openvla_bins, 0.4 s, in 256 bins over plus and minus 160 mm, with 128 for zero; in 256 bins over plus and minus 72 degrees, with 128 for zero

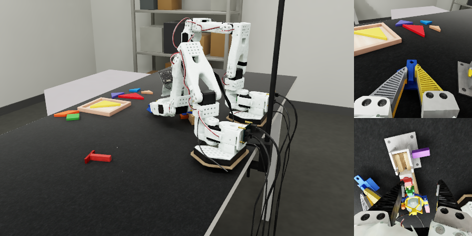R 54 -129 1011, -2 93 35, 100 2 0, 36. L -50 -40 979, -44 -8 89, 88 -22 42, 6. Camera 340, 0 -94 -35

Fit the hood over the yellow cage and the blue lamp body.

128 128 128 128 128 128 82 144 84 107 132 135 80 0
